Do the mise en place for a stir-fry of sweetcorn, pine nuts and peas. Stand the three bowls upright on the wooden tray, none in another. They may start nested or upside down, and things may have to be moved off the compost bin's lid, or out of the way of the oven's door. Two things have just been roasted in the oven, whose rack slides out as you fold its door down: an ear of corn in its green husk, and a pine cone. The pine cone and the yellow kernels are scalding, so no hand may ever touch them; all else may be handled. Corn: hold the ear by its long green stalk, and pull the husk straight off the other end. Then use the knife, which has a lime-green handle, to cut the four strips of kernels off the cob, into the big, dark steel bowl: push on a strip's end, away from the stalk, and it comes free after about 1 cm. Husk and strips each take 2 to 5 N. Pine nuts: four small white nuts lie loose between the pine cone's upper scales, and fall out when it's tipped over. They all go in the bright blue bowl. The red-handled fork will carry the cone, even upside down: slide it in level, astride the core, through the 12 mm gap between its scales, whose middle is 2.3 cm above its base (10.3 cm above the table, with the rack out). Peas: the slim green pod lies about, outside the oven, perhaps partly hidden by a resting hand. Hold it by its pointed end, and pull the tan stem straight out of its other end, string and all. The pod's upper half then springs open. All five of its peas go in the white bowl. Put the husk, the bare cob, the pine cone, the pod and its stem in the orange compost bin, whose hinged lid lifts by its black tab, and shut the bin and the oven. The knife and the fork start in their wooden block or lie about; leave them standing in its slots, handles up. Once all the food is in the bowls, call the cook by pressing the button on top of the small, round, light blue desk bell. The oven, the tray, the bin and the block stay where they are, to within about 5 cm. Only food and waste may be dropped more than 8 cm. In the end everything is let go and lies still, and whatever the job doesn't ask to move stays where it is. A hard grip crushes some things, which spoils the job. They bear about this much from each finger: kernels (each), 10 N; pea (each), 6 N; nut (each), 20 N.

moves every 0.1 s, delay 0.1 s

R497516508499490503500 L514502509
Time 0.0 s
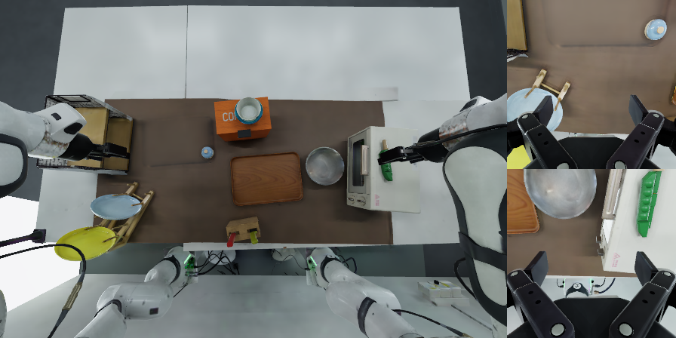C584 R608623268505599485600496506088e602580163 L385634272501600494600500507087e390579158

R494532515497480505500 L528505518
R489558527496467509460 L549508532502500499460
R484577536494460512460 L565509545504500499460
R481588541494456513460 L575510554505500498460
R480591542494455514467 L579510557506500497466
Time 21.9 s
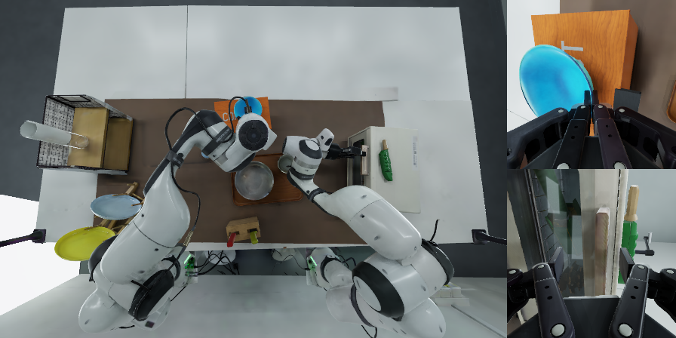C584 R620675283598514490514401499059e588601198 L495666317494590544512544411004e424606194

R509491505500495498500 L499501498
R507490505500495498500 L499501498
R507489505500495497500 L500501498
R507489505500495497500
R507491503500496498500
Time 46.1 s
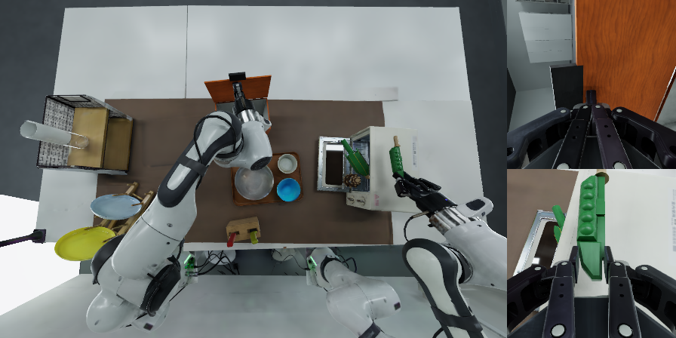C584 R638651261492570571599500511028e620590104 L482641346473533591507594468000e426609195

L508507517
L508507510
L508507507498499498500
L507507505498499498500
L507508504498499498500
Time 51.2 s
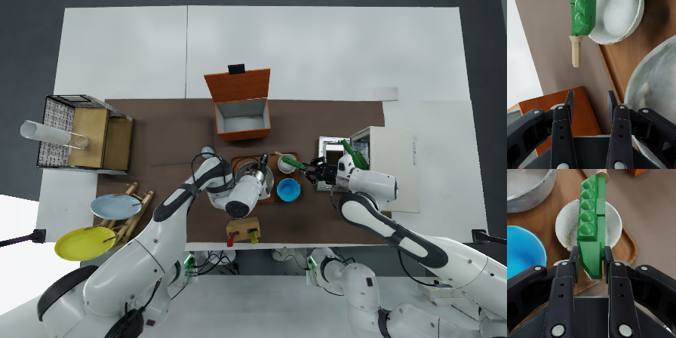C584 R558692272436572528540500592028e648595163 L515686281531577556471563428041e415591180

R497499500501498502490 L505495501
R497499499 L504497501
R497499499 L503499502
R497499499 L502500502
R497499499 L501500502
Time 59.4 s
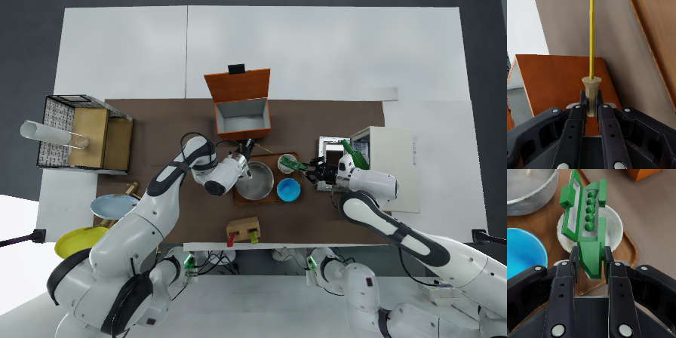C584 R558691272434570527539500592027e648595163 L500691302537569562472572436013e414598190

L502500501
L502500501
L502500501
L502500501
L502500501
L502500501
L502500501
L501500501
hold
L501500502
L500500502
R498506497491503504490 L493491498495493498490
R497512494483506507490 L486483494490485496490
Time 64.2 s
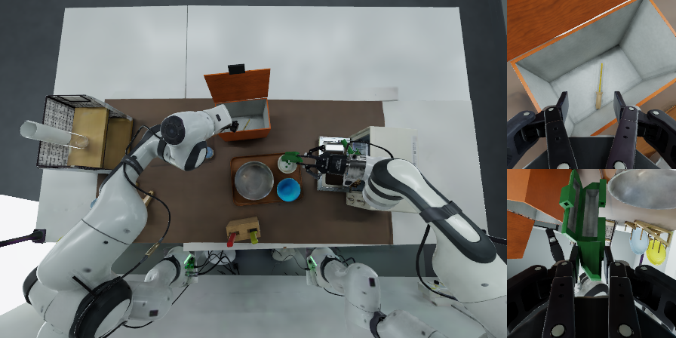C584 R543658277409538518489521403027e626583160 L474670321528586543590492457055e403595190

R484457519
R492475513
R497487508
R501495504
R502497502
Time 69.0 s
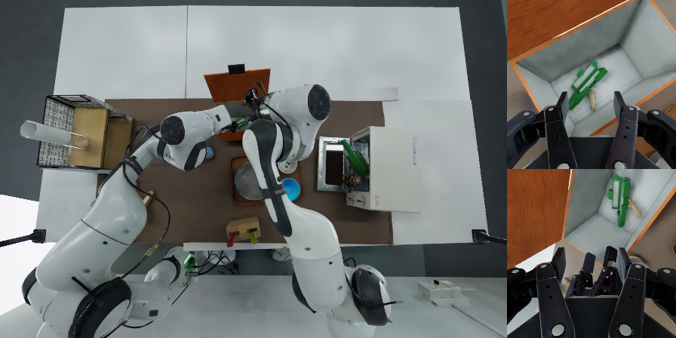C584 R493650321454582533534551421056e553608184 L474670320528586543590492457055e403595189

R516502497495507498500
R533505494490514496500
R557508490484523493494
R574509486480529492494
R584510483479533491494
R587511481480534490500
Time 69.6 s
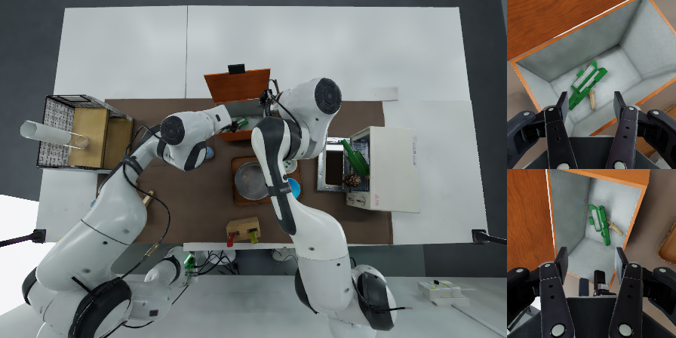C584 R510653320467590529517535408050e554607184 L474670320528586543590492457055e403595189

R586512480482534490500
R585512481484534489500
R585512481486535488500
R585512482487535487500
R585512483489536485500
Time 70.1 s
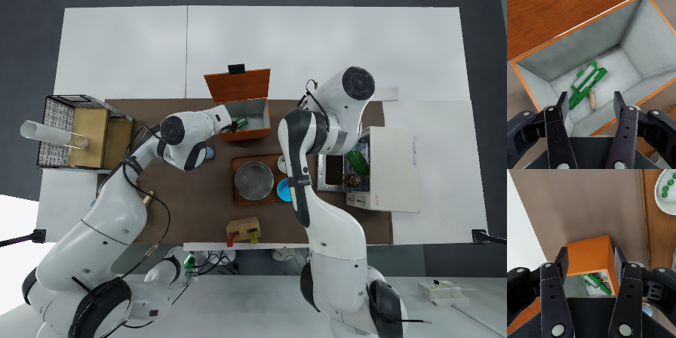C584 R543658314491598516477514404050e557604184 L474670320528586543590492457055e403595189

R586512485491537483500
R588512488493537481500
R588513489494537479500
R586513490495536478500
R584512490496536477500
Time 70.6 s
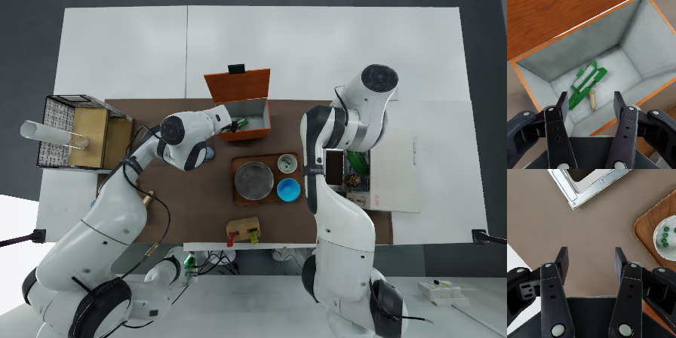C584 R580663307516599501434512426050e558606187 L474670320528586543590492457055e403595189

R571509493498530480500
R558506495499525482500
R535502498500515487500
R517498500500508491500
R505495501500504493500
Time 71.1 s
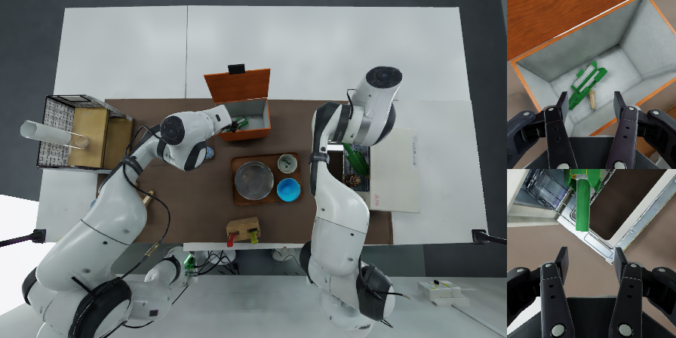C584 R600668304531595492418522447050e557611192 L474670320528586543590492457055e403595189

R501493501500502495500
R500492501500501495500
R500492502500501496500
R499494502500501496500
R499496502500500497500
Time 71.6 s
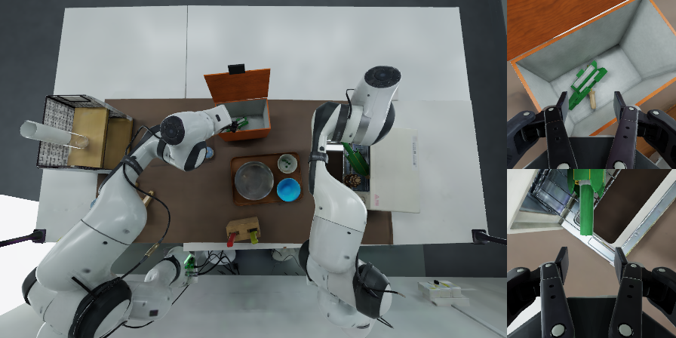C584 R601667304533594491418524448050e557612193 L474670320528586543590492457055e403595189

R499499502
hold
hold
hold
hold
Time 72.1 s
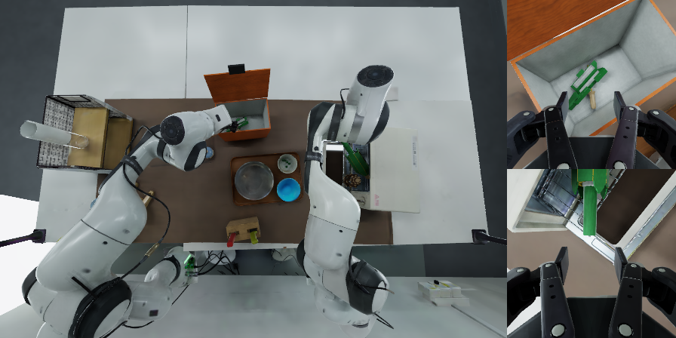C584 R601666305537593491419527448050e556614194 L474670320528586543590492457055e403595189

hold
R498501500
R498501500
R498501500
R503516499
R509531498
R516547496
R521558496
R521558495
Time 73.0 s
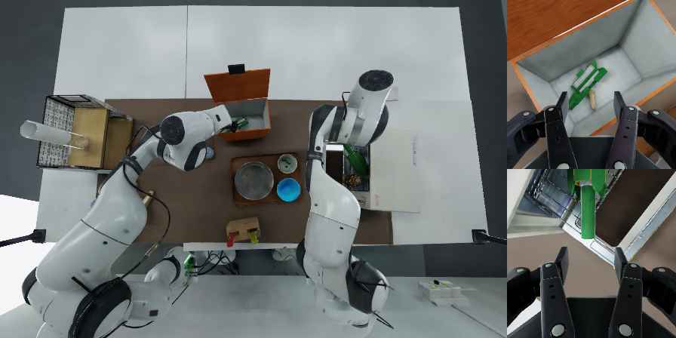C584 R604675304534594490417525450050e555615194 L474670320528586543590492457055e403595189

R519554494
R515544495
R512537496501497499500
R509528497501497499500
R507523498501497499500
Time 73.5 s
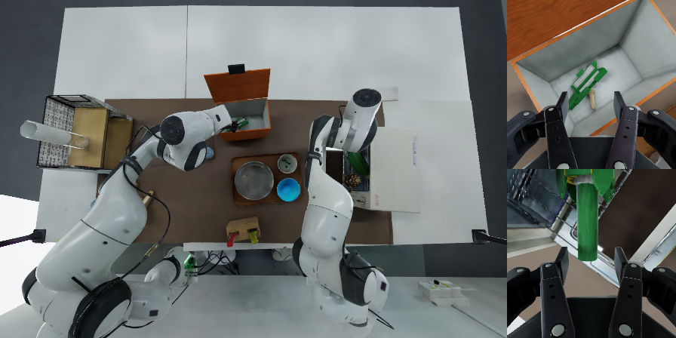C584 R610689303534594490417525450050e553618194 L474670320528586543590492457055e403595189

R505515498501497499500
R503510499501497499500
R501507500501497499500
R500506500501497499500
R500506500501497499500
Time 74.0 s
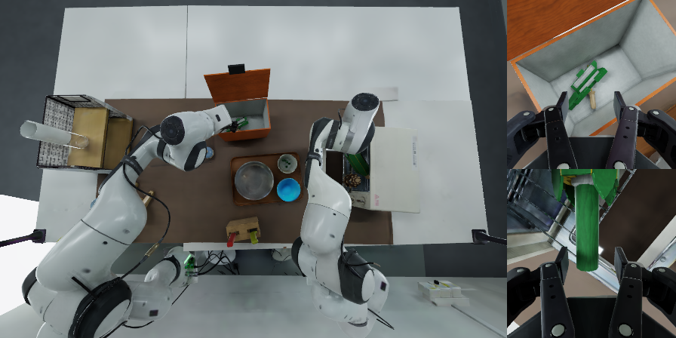C584 R611693302534594490417525450050e553619194 L474670320528586543590492457055e403595189

R501505500
R501504499
R501502500
R501500500500500500460
R501499501500500500460
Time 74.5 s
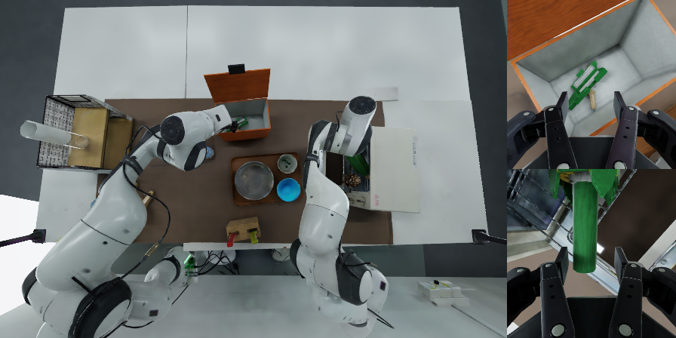C584 R611694302535593492419526448050e552619194 L474670320528586543590492457055e403595189

R501498501500500500460
R501498501500500500465
R501498501500500500476
R501499501500500500476
R501499501500500500476
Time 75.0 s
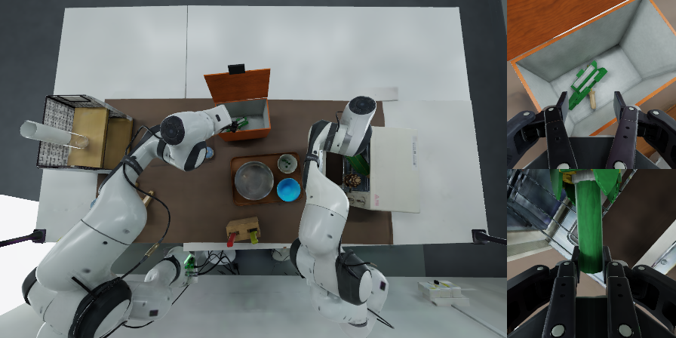C584 R611694302535593492419526448024e552619194 L474670320528586543590492457055e403594189

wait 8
R497492505 L510485500506502500530
R493484510 L520470500512504501530
R485481518 L533449498519506502530
R478482524 L541435494523507504518
R473485528 L542428492525507504506
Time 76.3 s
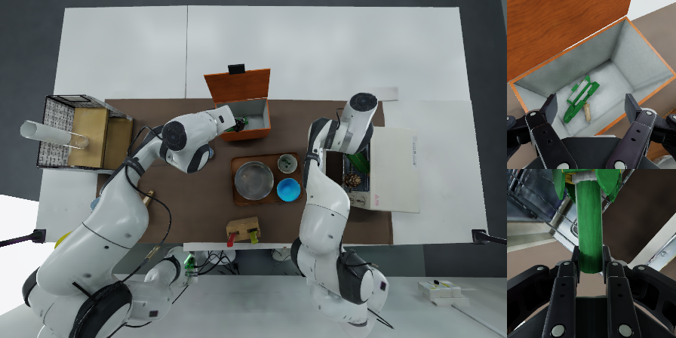C584 R608690306534594493419526446024e553620195 L484659322532578553587498450086e405593187

R471489531499503499490 L541426492526506503500
R471492532499503498490 L532438495522504502500
R471493533499503498490 L524451497518503501500
R472491534500503499490 L512472500511501501500
R471489534501503499490 L504487502506499501500
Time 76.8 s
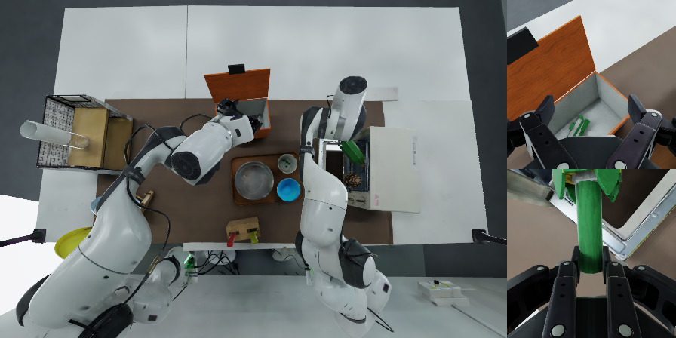C584 R599688315534594492420525446024e558623201 L497637319537563569582513444085e408590181

R471486534503502501490 L500496503503498501500
R470483534505501502490 L499498503502498501500
R463475538510498507490 L499498503
R457467541514495511490 L500498502
R449455543521490518490 L500498502
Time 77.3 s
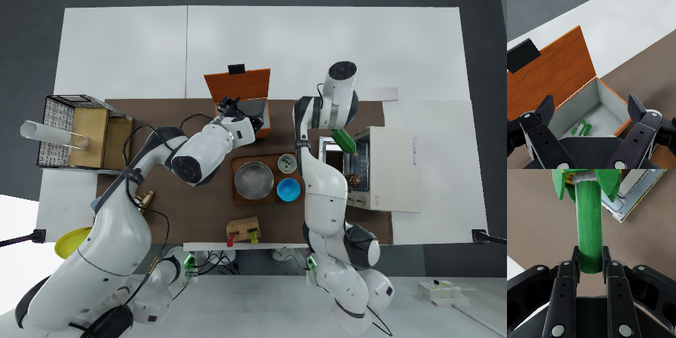C584 R588685327531595498421525444024e565628209 L497635320536561570582515444085e409590181

R443445544526487523490 L501498502
R436435536527483529490 L501498501
R431430524526481533490 L500499501
R426429512524480536490
R424430504523480538490
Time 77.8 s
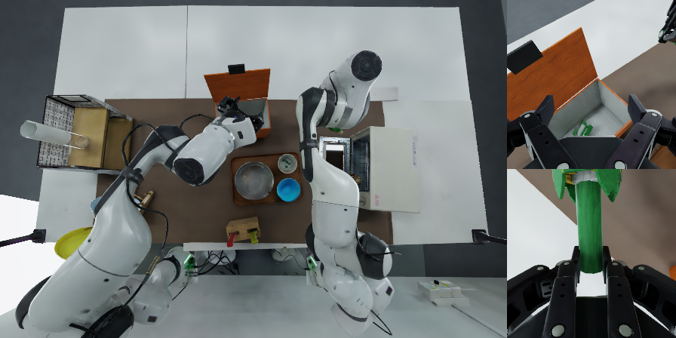C584 R565663347496593536428523435024e567619204 L497634320535560572582516446085e409590181

R422431496521480539490
R421431491519479540490
R422431484517479541490
R423428480516478543490
R426426474515478543490
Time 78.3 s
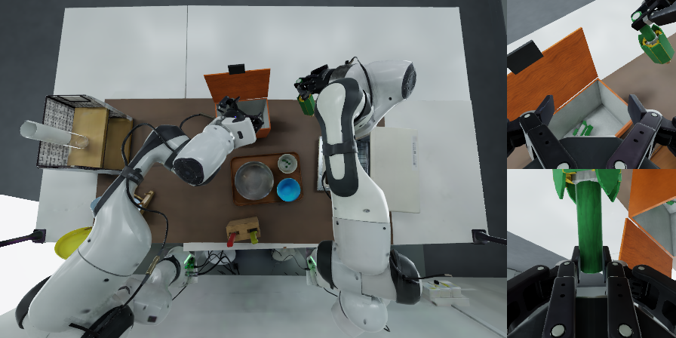C584 R539643348449571549438510422024e570607197 L497634320535560572582516446085e409590181

R428424468514478544490
R430426459511479542490
R431427452509479541490
R442437452506482534490
R452445455504485528490
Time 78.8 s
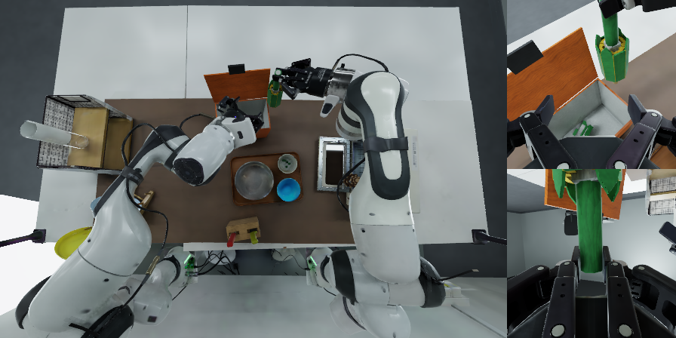C584 R515621340412526539459496409024e577602196 L497634320535560572582516446085e409590181

R470460465502490519490
R482471474501494512490
R490478480501496507490
R493480482500497505490
R493481483500497505490
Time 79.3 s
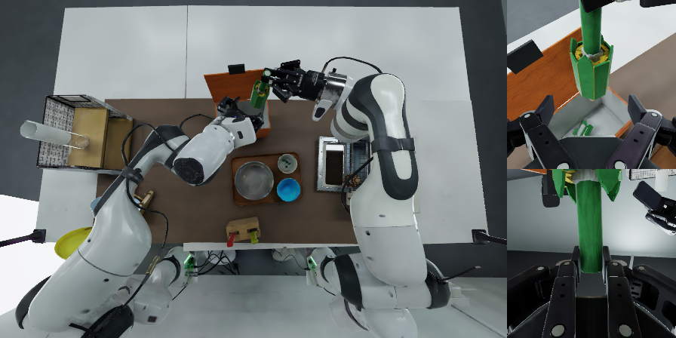C584 R507614335406511532468493406024e578601195 L497634320535560571582516446085e409590181

R493482483500497505490
R495484485500497504490
R497489489500498503490
R500495494
hold
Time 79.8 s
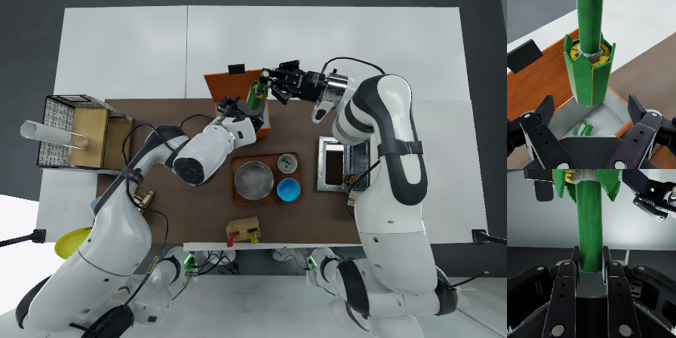C584 R505609330404506529471492405024e579598193 L497635320535561571582516446085e409590181

R501503502
R500503503
R499502503
R499501503
R499501503
R499501503
R499501503
R499501503
R499501503
R499500503
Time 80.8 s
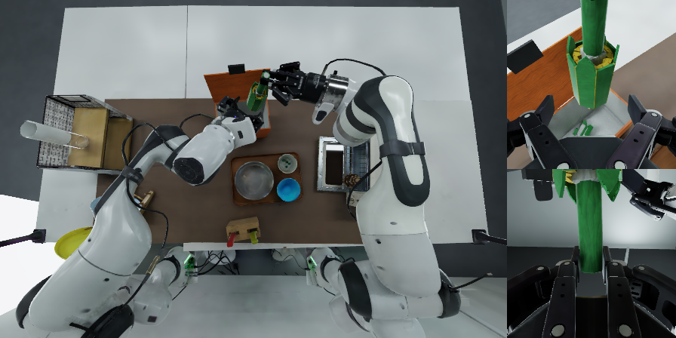C584 R506610330404506529471491405024e580598192 L497635320535560571582516446085e409590181

R499499502
R499498502
R499498502
R500499501
hold
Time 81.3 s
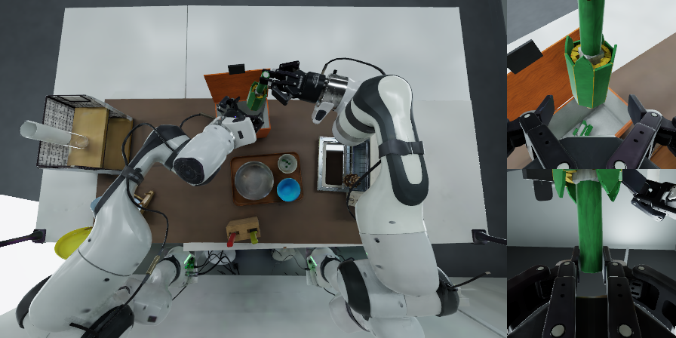C584 R505609330404506529471492405024e580598193 L497635320535560571582516446085e409590181

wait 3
L504508510
L508515519500499499500
L512521527
L515524531
L515521529
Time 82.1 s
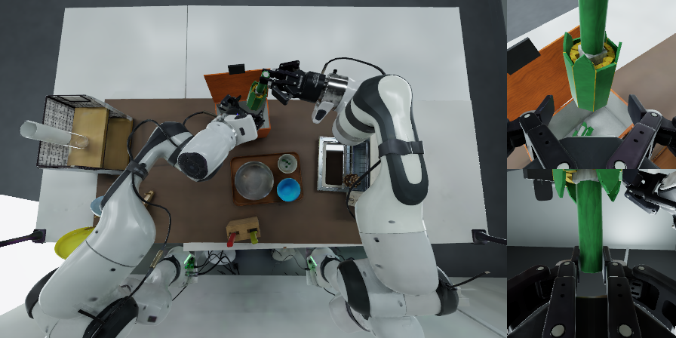C584 R505609331404506529471492405024e580598193 L499640325535561571583515446085e410594185

L515517526
L512511521
L510506517
L507502511
L504499507
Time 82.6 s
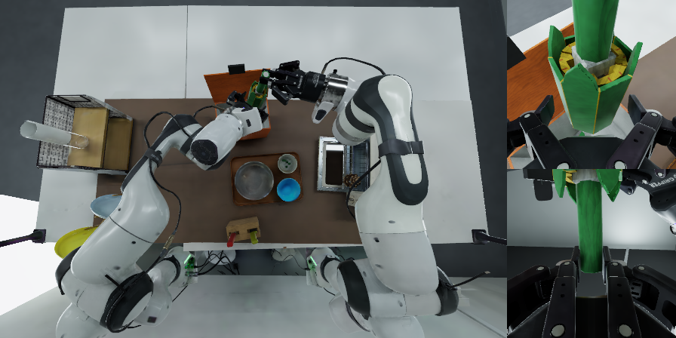C584 R505609331404506529471492405024e580598193 L503646331536561571583514446085e413600193

L502498504
L500497502
L500497502
L500498501
hold
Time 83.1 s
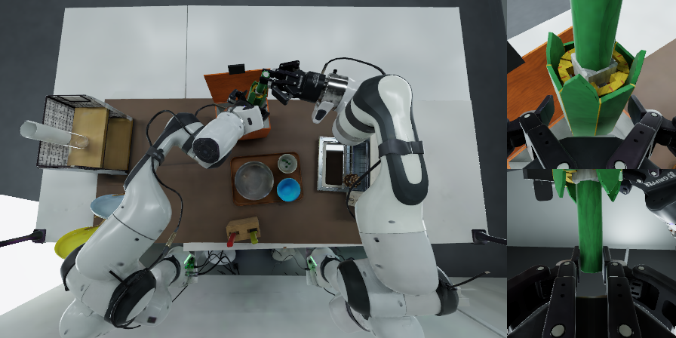C584 R505609331404506529471492405024e580598193 L503645333536560571583515446085e414601194

hold
L500500500500500499460
L499500500500500499460
L498500500500500499460
L499500500500500499460
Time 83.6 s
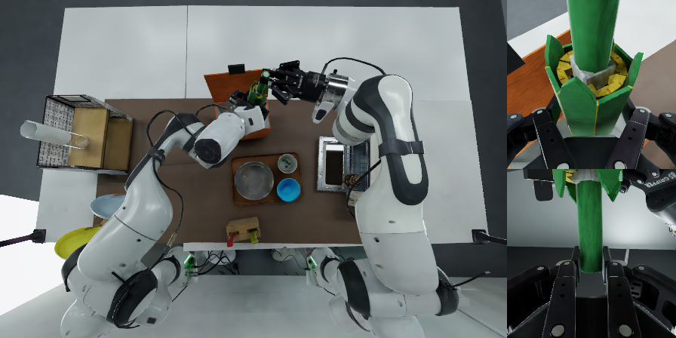C584 R505609331404506529471492405024e580598193 L504645333535560572583515446067e415601193

L499500500500500500460
L499500500500500500460
L499500500500500500460
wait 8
L498503500
L498507500
L497510500
L497513499
L497516499
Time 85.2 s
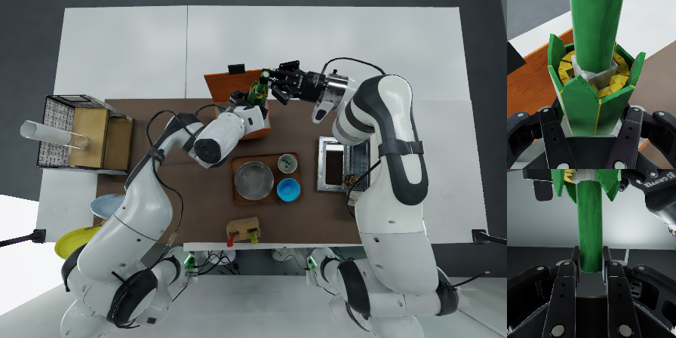C584 R505609330404506529471492405024e579598193 L503645333535560572583515447063e415601193

L496519499
L496521499
R501498500 L496522499
R500498500 L498517498
L500511498
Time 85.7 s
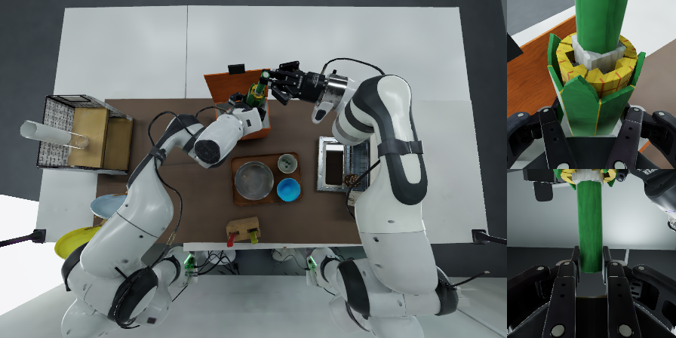C584 R505610331404506529471491405024e579598193 L502651333535561572583515447063e415602194

L501505497
L502502497
L502501497
L502501497
L502501497501501499525
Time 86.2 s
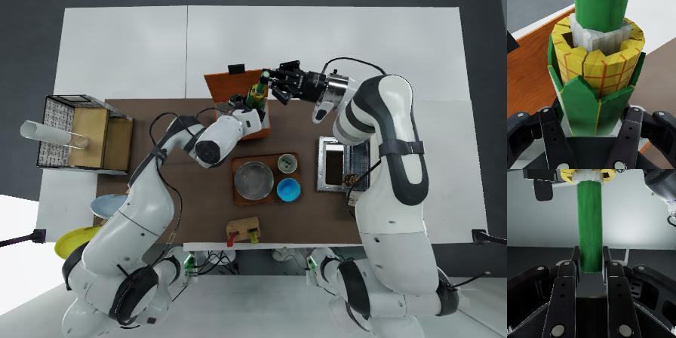C584 R505609330404506529471492405024e579598193 L501652333535560572583515447063e415602194

L502501497501501500525
L502500498500500500525
L501499498500500500521
L501498499500500500509
hold
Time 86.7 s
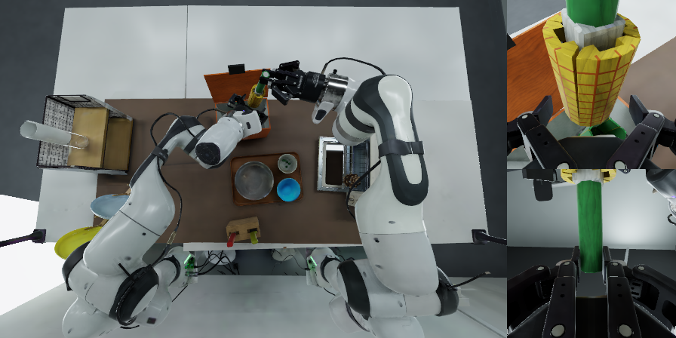C584 R505609330404506529471492405024e579598193 L502652333536560572583515446087e415602194

L499498500
L499498500
hold
hold
hold
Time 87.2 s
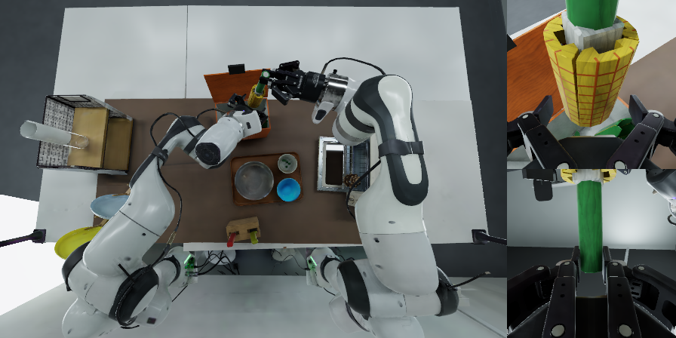C584 R505609330404506529471492405024e579598193 L502652333536560572583515446087e415602194

hold
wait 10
L492498487
L484494475
L477489463
L472484455
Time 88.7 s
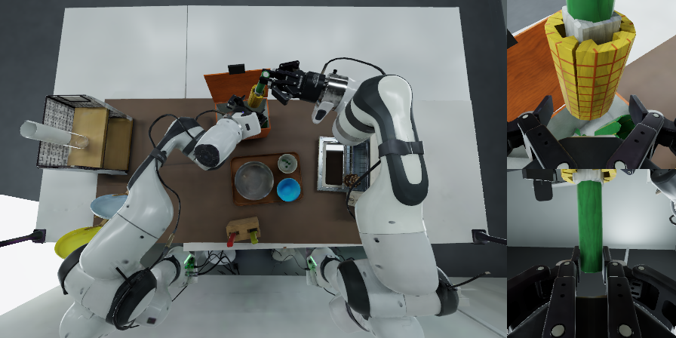C584 R505609330404506529471492405024e579598193 L501651330536560572583515446087e414599192

L472481450499502501500
L474480448498505503500
L484489446494514509500
L493499444491522514500
L499508442489528519500
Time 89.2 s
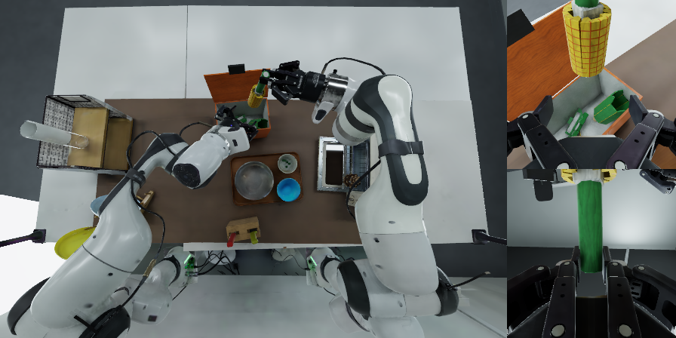C584 R505609330404506529471492405024e579598193 L493645315537564568579517441087e407588178

L502511442488532521500
L504510439488535520462
L505508437488537518462
L507507431488540516462
L508506427487543514477
